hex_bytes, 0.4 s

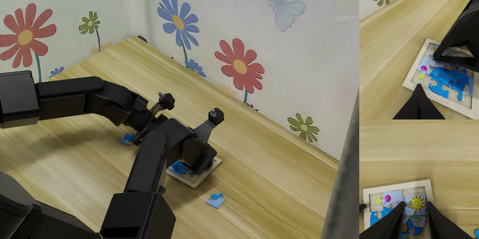R 52 967 946, 34 84 43, 70 8 -71, 35. L -8 970 1007, 80 57 -19, -24 0 -97, 0. Camera 987, 0 66 75, 100 0 0

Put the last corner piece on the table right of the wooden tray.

7F77E08078048137F8A848018018027F6801808FFF
